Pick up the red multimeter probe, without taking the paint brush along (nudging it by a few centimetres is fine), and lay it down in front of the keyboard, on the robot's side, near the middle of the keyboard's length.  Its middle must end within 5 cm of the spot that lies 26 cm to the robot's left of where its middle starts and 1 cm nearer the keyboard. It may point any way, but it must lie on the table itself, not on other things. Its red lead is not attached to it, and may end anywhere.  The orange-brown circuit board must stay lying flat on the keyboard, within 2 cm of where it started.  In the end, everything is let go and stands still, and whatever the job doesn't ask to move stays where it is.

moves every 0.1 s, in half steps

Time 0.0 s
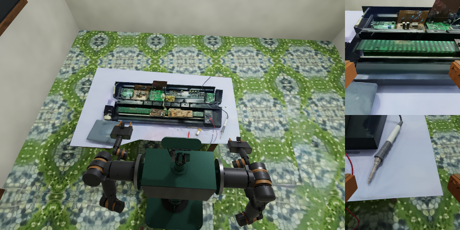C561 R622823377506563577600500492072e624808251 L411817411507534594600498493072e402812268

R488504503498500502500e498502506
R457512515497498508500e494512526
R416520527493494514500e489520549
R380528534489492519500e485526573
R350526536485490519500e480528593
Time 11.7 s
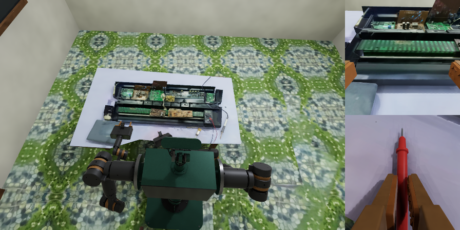C561 R477854397473576559591500541007e571792335 L411817411507534594600498493072e402812268

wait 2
R500500500500500500540
R500500500500500500540
R500498500500500500540
R500494500500500500540
R502472494500500500536
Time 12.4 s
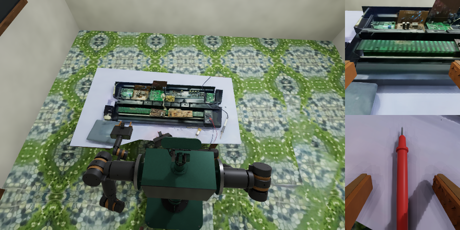C561 R477853396474577559591500541053e571792335 L411817411507534594600498493072e402812268

R505454488500500500525
R511434477500500500513
R514420467
R510436469
R510452473
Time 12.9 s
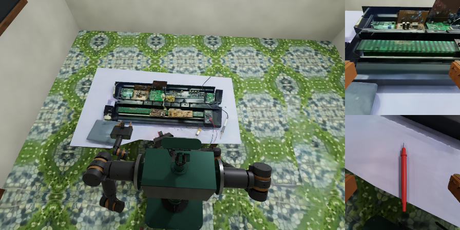C561 R480836389474577558591500541072e575792337 L411817411507534594600498493072e402812268

R505476486
R500494496
hold
hold
hold
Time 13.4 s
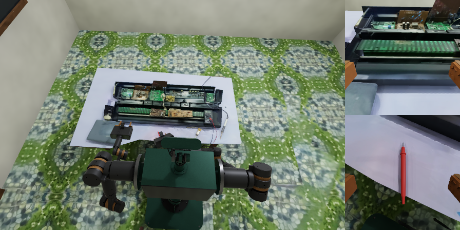C561 R480835388474577558591500541072e576792337 L411817411507534594600498493072e402812268

hold
hold
hold
hold
hold
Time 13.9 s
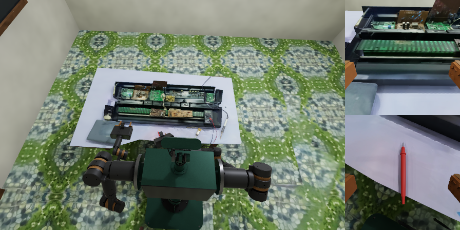C561 R480835388474577558591500541072e576792337 L411817411507534594600498493072e402812268

hold
hold
hold
hold
hold
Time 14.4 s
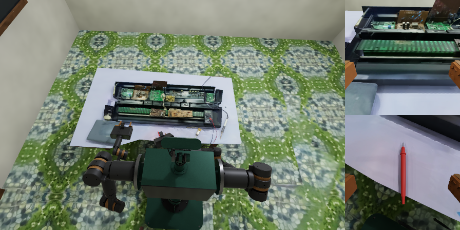C561 R480835388474577558591500541072e576792337 L411817411507534594600498493072e402812268

done
